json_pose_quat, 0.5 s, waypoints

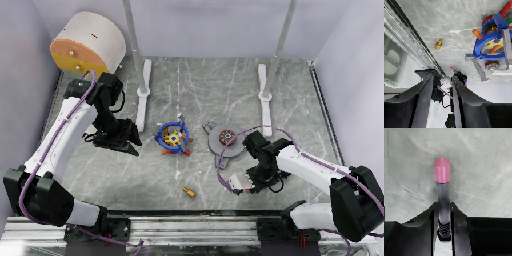R 152 -243 24, -8 5 -100, 91 40 -5, 16. L 194 182 209, -8 -21 -97, 97 -23 -2, 29. Camera -175 42 954, 51 -4 -86, -1 -100 4
{"right": {"position": [0.152, -0.243, 0.024], "rotation": [0.046, -0.547, -0.836, 0.002], "gripper": 0.016}, "left": {"position": [0.194, 0.182, 0.209], "rotation": [0.061, 0.779, 0.617, -0.096], "gripper": 0.029}}

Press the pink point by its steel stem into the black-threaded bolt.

{"right": {"position": [0.170, -0.237, 0.017], "rotation": [0.024, -0.542, -0.839, -0.037], "gripper": 0.042}, "left": {"position": [0.195, 0.182, 0.209], "rotation": [0.064, 0.781, 0.614, -0.100], "gripper": 0.030}}
